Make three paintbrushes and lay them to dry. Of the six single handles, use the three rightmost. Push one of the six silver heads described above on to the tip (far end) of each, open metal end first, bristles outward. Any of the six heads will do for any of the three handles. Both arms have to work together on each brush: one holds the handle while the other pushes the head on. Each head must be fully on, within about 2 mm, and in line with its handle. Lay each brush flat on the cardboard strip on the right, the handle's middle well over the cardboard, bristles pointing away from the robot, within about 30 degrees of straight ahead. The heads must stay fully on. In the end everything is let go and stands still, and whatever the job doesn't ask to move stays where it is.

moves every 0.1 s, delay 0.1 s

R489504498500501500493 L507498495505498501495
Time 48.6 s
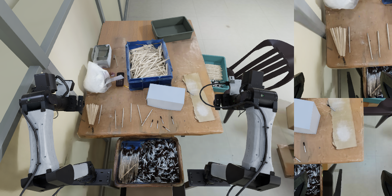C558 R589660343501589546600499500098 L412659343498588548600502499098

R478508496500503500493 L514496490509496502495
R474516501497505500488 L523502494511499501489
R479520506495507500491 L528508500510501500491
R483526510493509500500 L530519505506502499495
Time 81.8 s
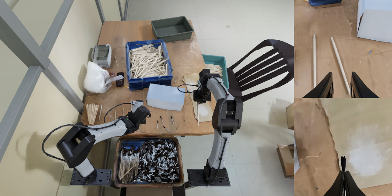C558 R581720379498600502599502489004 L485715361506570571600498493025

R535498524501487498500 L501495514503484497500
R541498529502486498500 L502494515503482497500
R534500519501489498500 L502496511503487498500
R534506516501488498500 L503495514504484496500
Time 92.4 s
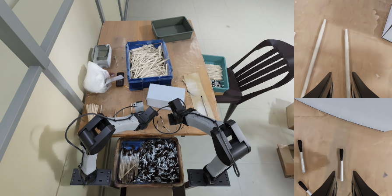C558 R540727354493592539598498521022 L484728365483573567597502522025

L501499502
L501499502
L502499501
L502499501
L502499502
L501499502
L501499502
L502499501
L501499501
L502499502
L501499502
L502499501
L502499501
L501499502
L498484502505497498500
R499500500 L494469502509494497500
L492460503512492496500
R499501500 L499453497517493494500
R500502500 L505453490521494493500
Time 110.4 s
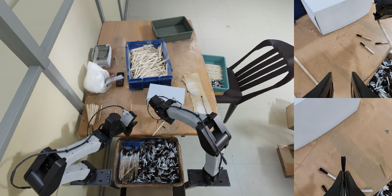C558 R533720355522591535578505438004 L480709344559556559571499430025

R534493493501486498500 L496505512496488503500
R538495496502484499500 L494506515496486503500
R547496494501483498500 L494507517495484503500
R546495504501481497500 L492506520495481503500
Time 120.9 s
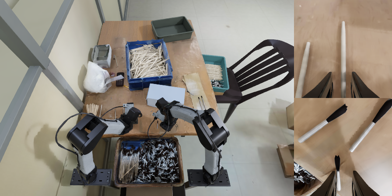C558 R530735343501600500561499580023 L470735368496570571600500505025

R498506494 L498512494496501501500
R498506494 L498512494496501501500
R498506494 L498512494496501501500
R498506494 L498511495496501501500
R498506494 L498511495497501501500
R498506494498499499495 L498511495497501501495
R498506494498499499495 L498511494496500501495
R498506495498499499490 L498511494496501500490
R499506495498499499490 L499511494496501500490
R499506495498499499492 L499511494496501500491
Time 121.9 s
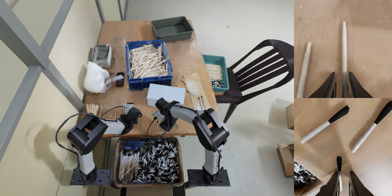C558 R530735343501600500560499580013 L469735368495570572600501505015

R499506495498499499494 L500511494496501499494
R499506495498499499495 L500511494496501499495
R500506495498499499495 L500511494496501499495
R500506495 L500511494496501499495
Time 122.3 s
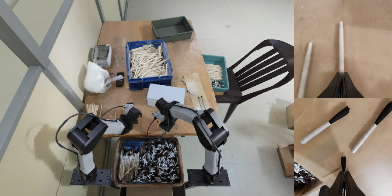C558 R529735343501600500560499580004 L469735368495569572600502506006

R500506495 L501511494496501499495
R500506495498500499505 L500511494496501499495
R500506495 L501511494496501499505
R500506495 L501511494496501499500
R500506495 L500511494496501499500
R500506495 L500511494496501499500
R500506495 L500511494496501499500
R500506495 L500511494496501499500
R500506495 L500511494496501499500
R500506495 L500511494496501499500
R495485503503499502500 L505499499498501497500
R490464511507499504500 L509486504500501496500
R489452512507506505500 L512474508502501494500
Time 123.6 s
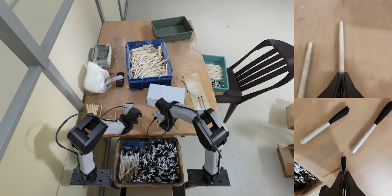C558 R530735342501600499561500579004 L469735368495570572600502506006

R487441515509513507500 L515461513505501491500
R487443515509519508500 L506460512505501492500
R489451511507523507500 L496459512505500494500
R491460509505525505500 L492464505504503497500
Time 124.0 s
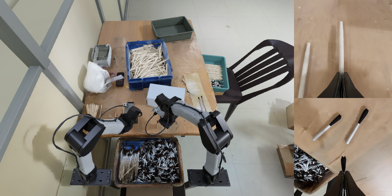C558 R528724344499600502570499571004 L470732367498572570600500503006

R492464508504526505500 L489470499502506499500
R491477508502526503500 L493471496502510500500
R492490507500525501500 L496470496503513500500
R490491508500525501500 L501468497504515498500
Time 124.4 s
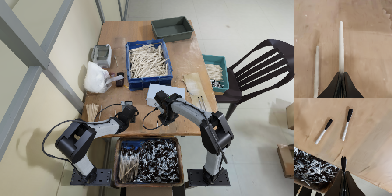C558 R527719345500600502586500552004 L468726365503572569600500496006

R490490509500526501500 L504470495504515498500
R488484511501527502500 L507475492503516499500
R487481513503527503500 L510479490503516499500
R486483513503527502500 L513482488503516499500
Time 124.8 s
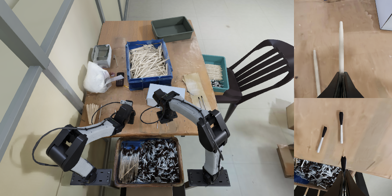C558 R525718346501600499596499528004 L470720362514572568598500480006

R486485512502527502500 L516482486504516498500
R486486514502528502500 L516482485504516498500
R486487514502528502500 L516482483504516498500
R486487514502528502500 L516481484504517498500
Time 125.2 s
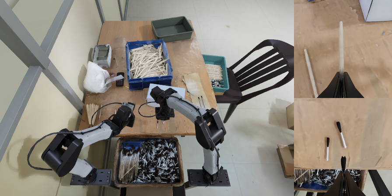C558 R522716349501600499600499502004 L473719357524572566594501466006

R486488514502528502500 L515483483504517498500
R486488515503528502500 L515484482504517498500
R485488514503528502500 L515486481504517498500
R485489514502528501500 L515486481503517497500
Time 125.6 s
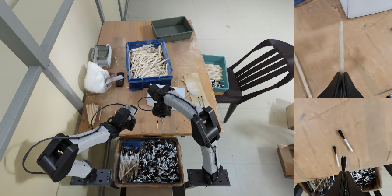C558 R519716353501600499597499475004 L477717352534571562587501451006

R486489514502528501500 L515486481503517497500
R486490515503528501500 L517485482505517496500
R486490515503528502500 L518484484506517496500
R486491516503527502500 L518486486506516495500
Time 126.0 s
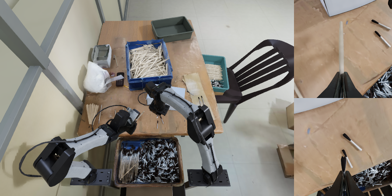C558 R514715356501600499586499449004 L481717346544571555578501437006

R486493516503527501500 L519486488506516495500
R490500510502521500500 L515494489504513496500
R494504505501515500500 L511499492502509497500
R497505503501509499500 L508503495501506499500
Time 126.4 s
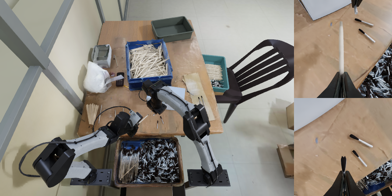C558 R511716360501600499572499430004 L485717342552569550569501427006

R499505502501506499500 L506504496500505499500
R499506502501504499500 L506503498501504499500
R500506500500503499500 L506501499501503499500
R501508499499503498500 L505502499501503499500
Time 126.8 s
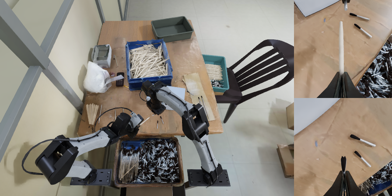C558 R511718360501600499567499425004 L486721341553570547566501425006

R501510498499503498500 L505501499501503498500
R501509499 L505500499501502498500
R501505498 L504498499
R501502499 L504495501502501498500
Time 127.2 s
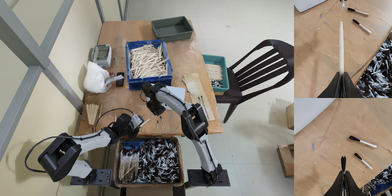C558 R511721360501600498565497424004 L486723340553572545564500423006

L504493501502501498500
L505493502502501498500
L505492502502501497500
L504492502502501497500
L504492502502501497500
L504492502503501497500
L504492502503501497500
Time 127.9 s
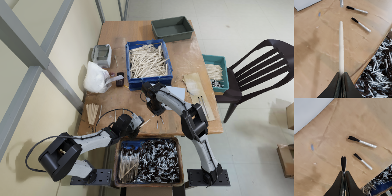C558 R511721360502600498564497423004 L486724340553572544564500423006

L504492502502501498500
L504492502502500498500
L504491503502500498500
L504492503502500498500
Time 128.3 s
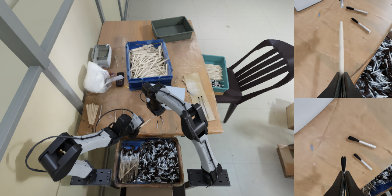C558 R511721360502600498564497424004 L486724340554572545564500423006

L504492503502500498500
L504491503502500498500
L504492503502500498500
L504491503502500498500
L504491503502500498500
L504491503502500498500
L504491503502500498500
L504491503502500498500
L503492503502500498500
L503492504502500498500
L503492504502500498500
L503492504502500498500
R498502499 L502494503
R497505498 L502495502501500499500
R497507496 L501497501
R497507496 L500499501
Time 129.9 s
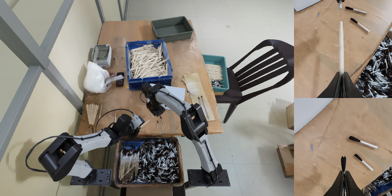C558 R510722359502600498564497424004 L486724339554572544563500423006

R497506496 L500500500500500500500
R498503498
R499501499
hold
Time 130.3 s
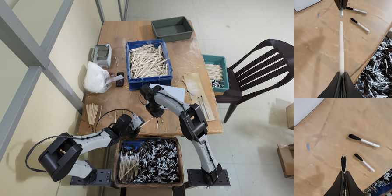C558 R510724358502600498565497424004 L486724339554572544563500423006

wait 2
R496500498
R493500496
R490499494
R489500493
R489499493500501501500
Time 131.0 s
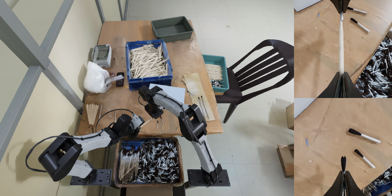C558 R508724357503600498565497424004 L486724339554572544563500423006

R489499493499501502500
R491499495
R490499494498500503500
R488499492498500504500
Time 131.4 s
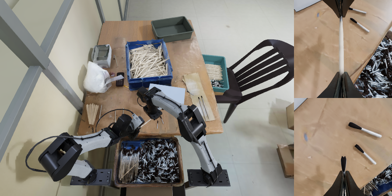C558 R506724355503600499564497423004 L486724339554572544563500423006

R486499491497499504500
R484499490497499505500
R482499488496499506500
R481499487496499506500
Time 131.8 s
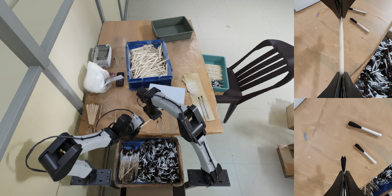C558 R506725355503600499563497423004 L486724339554572544563500423006

R484499489496499506500
R484499489496499506500
R484499489496498506500
R484499489496498506500
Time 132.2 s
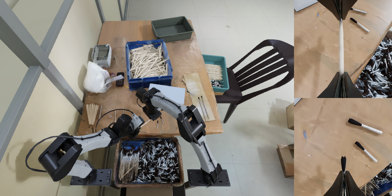C558 R505725355503600499563497422004 L486724339554572544563500423006

R485499489496498506500
R485499489496498506500
R485499489496498506500
R485499489496498506500
R485499489496498506500
R485499488496498506500
R485499488496498506500
R486498489495498505500
R486498489495498505500
R486498490496498506500
R485498490496498506500
R486498489495498505500
R486498489495498505500
R486498490496498506500
R485498490496498506500
R486498489495498505500
R486498489496498505500
R486498490496498506500
R486498489496498505500
R486498489495498505500
R486498489496498505500
R492498494498498503500 L501499500500500500520
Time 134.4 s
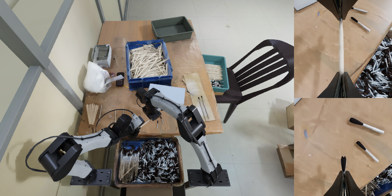C558 R505725355503600499563498422004 L486724339553572544564501423006

R498498498499498500500 L501500500500500500520
R499498499 L500500500500500500512
R503498504
R510485511503500500500 L499494502500499500500
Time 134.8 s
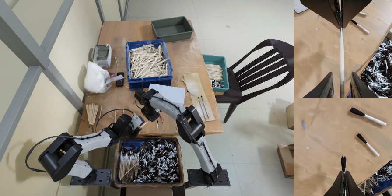C558 R503725353501600498564498423004 L487723340554571545563500423025

R516472516504499501500 L499487506502499499500
R520460520506498503500 L500480509503498498500
R526463527508497504500 L501471512504498497500
R530469530510497505500 L499466514505497496500
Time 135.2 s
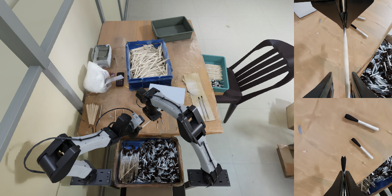C558 R506723354502600496565496424004 L487720340556569546563501422025

R538475521508493504500 L495468513504495497500
R546483508506490501500 L491473511503493498500
R550487501504487499500 L488477509501492499500
R536486502504489499500 L489484509501492500500
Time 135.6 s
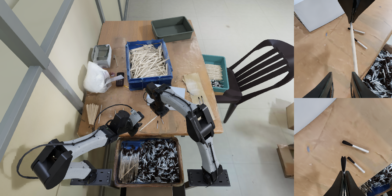C558 R517720358499600500568501427004 L487711342558565549564501423025

R535486499505488500500 L486483508500491500510
R539488496505486500500 L481482506500489501510
R547489491504485499500 L477478506500488500505
R536487498505488499500 L482480508501489500500
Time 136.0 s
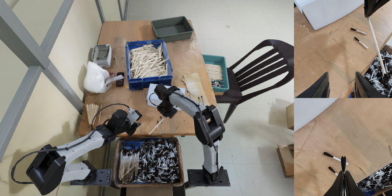C558 R528721356499600501575501434004 L484707342555566551568500427034

R535488496505487499500 L479480507501488500517
R538490494505486499500 L473481504500486501517
R547491490504485498500 L468476504500484501508
R536489496504488499500 L475479507501487500500
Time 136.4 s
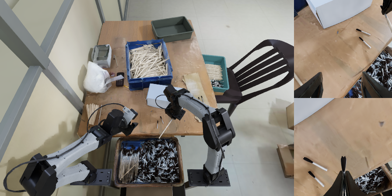C558 R539721352499600501582502443004 L479702341551566555574500432051

R536490500504486498500 L471478507501485500522
R540493501504484498500 L464479504499482501522
R549494500504482498500 L458473503499479501511
R542493508503483498500 L457468504500478500517
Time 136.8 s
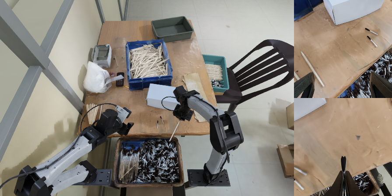C558 R550721351499600502588501453004 L470696339544567560581499442072

R531493515502483498500 L456469504500477500516
R524494520500485498500 L456472503500478500508
R526494530500485498500 L474495501498487503509
R530494536501484498500 L491517499495496506509
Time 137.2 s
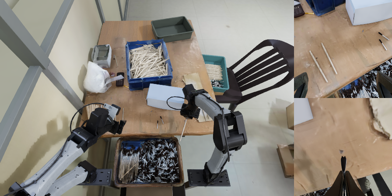C558 R559721354500600501594501465004 L459688339533567566590497457091

R534494539502482498500 L501536495491503509505
R525493528502486499500 L500533495492502508500
R524493530502486499500 L498526494494502506500
R524492534502485499500 L497515496496501504500
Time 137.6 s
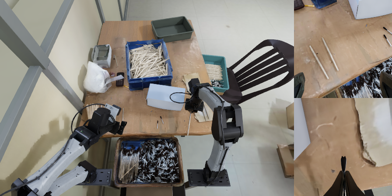C558 R567722364500600500597500477004 L459693339530572562590499457097

R529493543503484499500 L496510497498500504500
R524494532502487499500 L496510497498500504500
R523494531502487499500 L496510497498500504500
R524493534502486499500 L496510497498500504500
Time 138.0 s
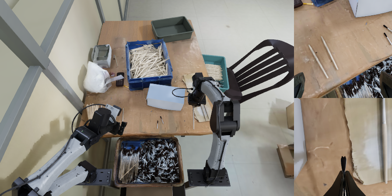C558 R572722374500600500599500489004 L459694338531573562590499457097

R529493542504485499500 L496510497498500504500
R525495530503488499500 L496510497498500503500
R527499527503487499500 L496510497498500503500
R529502528502485499500 L496509497498499503500
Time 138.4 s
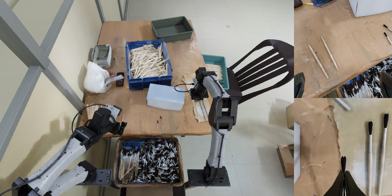C558 R578722384500600502600500501004 L459694338531573561590499456097

R526502523502488499500 L496508497498499503500
R513513512500493499500 L496508497498499503500
R500520505498497500500 L497508497498499503500
R497526503 L497508497498499502500
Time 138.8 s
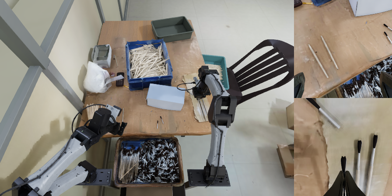C558 R582726390500600502600499510004 L459694338531573561590499456097

R495532502497499500500 L496508498498499503500
R497523498497500500500 L496508498498499503500
R500514497497500500500 L496508498498499502500
R503505498499501500515 L496508498498499502500
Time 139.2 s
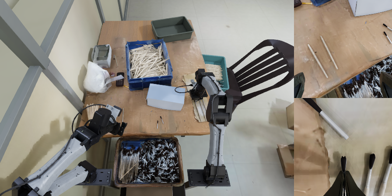C558 R580734391500600500599500511004 L460694338531573561590499456097

R504502499499501500515 L496508498498499503500
R504502499499501500509 L495508498498499503500
R504502499 L495508498498499503500
R504502499 L496508498498499502500
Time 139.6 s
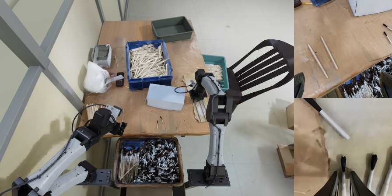C558 R580734391500600500599500511018 L460694338531573561590499456097

R504502499 L496508498498499503500
R504488503502501500500 L496508498498499503500
R505473507505501500500 L495508498498499503500
R505464510507501499500 L496508498498499502500
R508452509509500501500 L496508498498499502500
R511443506511499503500 L496508498498499503500
R514437499516499504526 L495508498498499503500
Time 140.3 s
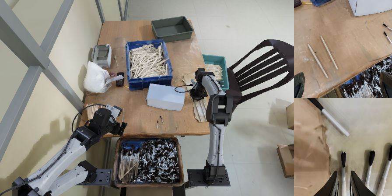C558 R580731390500600500599500512018 L460694338531573561590499456097

R516435493520498503526 L495508498498499503500
R518440481521499503533 L496508498498499503500
R517447475519498502521 L496508498498499503500
R514459475515498502510 L496508498498499502500
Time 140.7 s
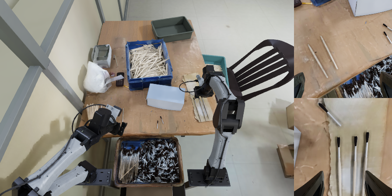C558 R583715387497598518599501512059 L460694338531573561590499456097

R513459478515498501514 L496508498498499502500
R513457480516498501513 L496508498498499503500
R513458482515498500506 L495508498498499503500
R513455482517498500513 L495508498498499503500
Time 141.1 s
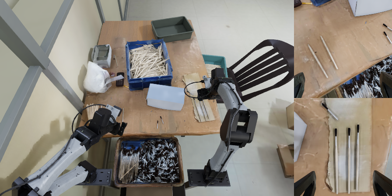C558 R587705380496595532599500512076 L460694338531573561590499456097

R513456481517498500513 L496508498498499502500
R512460480515498500507 L496508498498499503500
R507480487509499500509 L495508498498499503500
R503499492502499500509 L495508498498499503500
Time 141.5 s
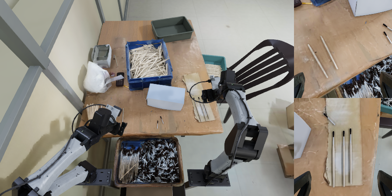C558 R590694375496588546599499512091 L460694338531573561590499456097

R500513494497500501505 L496508498498499502500
R501514496497500500500 L496508498498499502500
R502514497497501500500 L496508498498499503500
R503513498497501500500 L495508498498499503500
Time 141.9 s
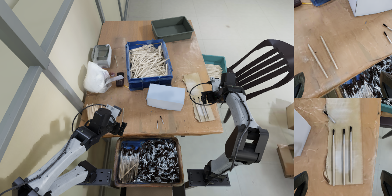C558 R590697373495589546599499512097 L460694338531573561590499456097

R502511498497501500500 L495508498498499503500
R502510499497502500500 L496508498498499503500
R502510499497502500500 L496508498498499503500
R502511499497502500500 L496508498498499502500
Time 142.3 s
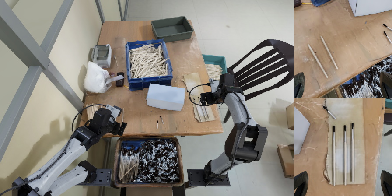C558 R589700373495590543599500512097 L460694338531573561590499456097

R503508498 L496508498498499502500
R504505499 L496508498498499503500
R504502499 L495508498498499503500
R504502500 L495508498498499503500
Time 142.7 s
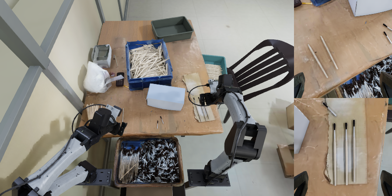C558 R589702372494591541599501512097 L460694338531573561590499456097

R504501500 L496508498498499502500
R504501499 L496508498498499502500
R504501499 L495508498498499503500
R504501499 L495508498498499503500
R504501499 L495508498498499503500
R504501499 L495508498498499503500
R504501499 L495508498498499503500
R504501499 L496508498498499503500
R504501499 L496508498498499502500
R503501500 L496506498
R503501500 L496505499
L497504499
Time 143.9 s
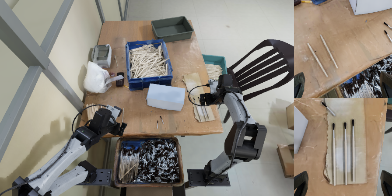C558 R589702372495591541599500511097 L460695338530573561590499456097

L497504499
L497504499
L497504499
L497504498
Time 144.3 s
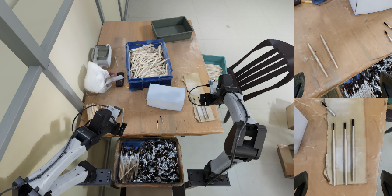C558 R589702372495591541599500511097 L460695338530573561590499456097

L497504498
L498504499
L498503499
L497503499
